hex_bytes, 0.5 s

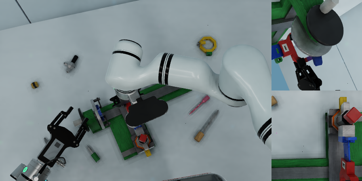R -24 929 229, 0 100 1, -92 0 -38, 14. L -151 847 169, 53 7 85, -77 -38 51, 41. Camera 1063, 0 96 27, 100 0 0

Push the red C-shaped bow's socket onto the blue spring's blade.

8517FC7FE8038097FDFFF800800800800800800536
